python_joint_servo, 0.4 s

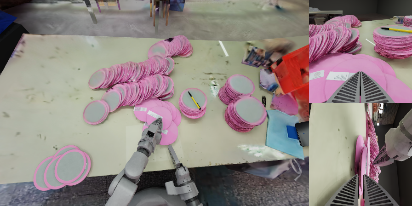R joints -38 -50 -69 -104 -30 -42 -26, 587 -153 36, 96 17 -21, 21 3 98, 11. L joints 15 4 43 -61 -27 26 3, 751 -118 68, 73 -46 -50, -53 -85 0, 0. Base. Camera 521 -37 777, 44 -8 -89, -14 -99 2
right.servo_j([-0.658, -0.869, -1.211, -1.809, -0.526, -0.737, -0.459])
right.gripper.move(0.011)
left.servo_j([0.257, 0.063, 0.752, -1.061, -0.469, 0.459, 0.045])
left.gripper.move(0.000)
base.move(0.000, 0.000, 0.000)

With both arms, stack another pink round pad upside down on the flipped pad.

right.servo_j([-0.644, -0.858, -1.211, -1.787, -0.526, -0.727, -0.460])
right.gripper.move(0.012)
left.servo_j([0.254, 0.054, 0.758, -1.012, -0.466, 0.430, 0.033])
